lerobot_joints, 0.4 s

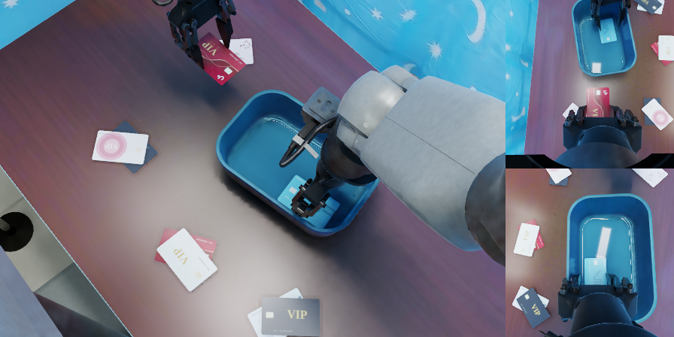R joints 35 71 -114 86 60 -20 -33, 422 -68 37, -12 15 -98, 97 22 -8, 58. L joints 141 47 -77 -96 -47 33 34, 445 183 118, 3 -17 -98, -100 -8 -2, 53. Camera 174 -230 846, 24 29 -93, 76 -65 0
{"right_j1.pos": 35.3, "right_j2.pos": 71.0, "right_j3.pos": -114.2, "right_j4.pos": 85.6, "right_j5.pos": 59.9, "right_j6.pos": -19.6, "right_j7.pos": -32.8, "right_grip.pos": 65, "left_j1.pos": 141.2, "left_j2.pos": 47.5, "left_j3.pos": -77.3, "left_j4.pos": -95.7, "left_j5.pos": -47.3, "left_j6.pos": 33.5, "left_j7.pos": 33.9, "left_grip.pos": 59}

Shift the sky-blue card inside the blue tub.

{"right_j1.pos": 47.3, "right_j2.pos": 66.1, "right_j3.pos": -115.2, "right_j4.pos": 96.5, "right_j5.pos": 57.4, "right_j6.pos": -19.5, "right_j7.pos": -37.3, "right_grip.pos": 65, "left_j1.pos": 144.1, "left_j2.pos": 59.9, "left_j3.pos": -79.8, "left_j4.pos": -95.0, "left_j5.pos": -64.0, "left_j6.pos": 41.2, "left_j7.pos": 18.6, "left_grip.pos": 47}
